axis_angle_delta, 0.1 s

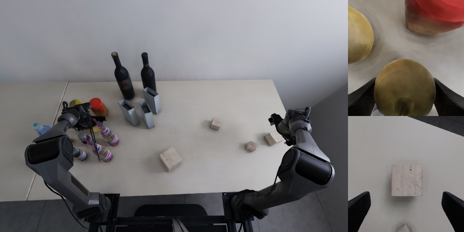R 313 -541 120, 12 -32 -94, -93 -36 0, 99. L 384 418 52, 20 6 -98, 26 -97 -1, 71. Camera -3 9 861, 48 -3 -88, -1 -100 2

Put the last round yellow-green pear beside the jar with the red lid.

right position: 0.0 0.0 0.0; gripper: 10.0
left position: 0.5 0.2 -1.2; rotation: 0.16 -0.95 0.28 1.7; gripper: 6.5
